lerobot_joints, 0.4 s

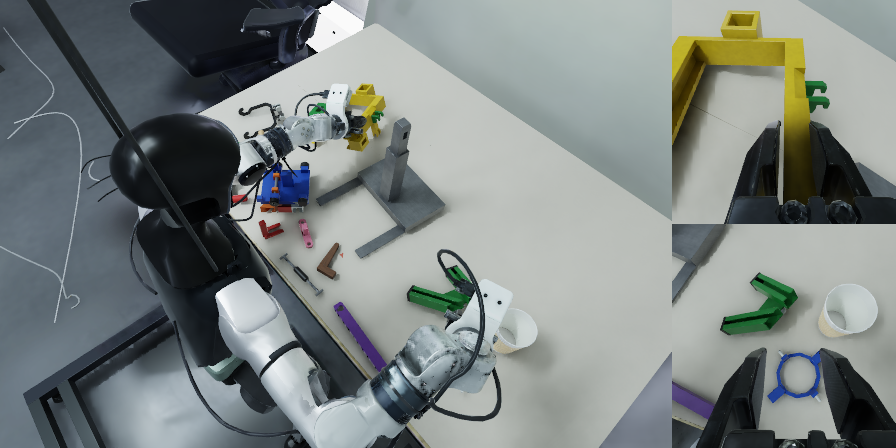R joints 2 -89 -38 1 52 66 48, 268 -334 173, 62 19 -76, 31 -95 1, 36. L joints -71 22 -4 60 -49 22 21, 506 183 80, 86 11 -50, 31 -89 34, 19. Camera -35 -357 824, 34 40 -85, 76 -65 0
{"right_j1.pos": 2.3, "right_j2.pos": -88.6, "right_j3.pos": -38.1, "right_j4.pos": 0.6, "right_j5.pos": 51.7, "right_j6.pos": 66.3, "right_j7.pos": 48.0, "right_grip.pos": 44, "left_j1.pos": -70.6, "left_j2.pos": 22.0, "left_j3.pos": -3.8, "left_j4.pos": 59.7, "left_j5.pos": -48.7, "left_j6.pos": 22.3, "left_j7.pos": 21.1, "left_grip.pos": 23}

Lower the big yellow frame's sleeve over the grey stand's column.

{"right_j1.pos": 2.3, "right_j2.pos": -88.6, "right_j3.pos": -38.1, "right_j4.pos": 0.6, "right_j5.pos": 51.7, "right_j6.pos": 66.3, "right_j7.pos": 48.0, "right_grip.pos": 44, "left_j1.pos": -70.9, "left_j2.pos": 23.5, "left_j3.pos": -4.9, "left_j4.pos": 57.5, "left_j5.pos": -47.5, "left_j6.pos": 19.7, "left_j7.pos": 19.0, "left_grip.pos": 0}
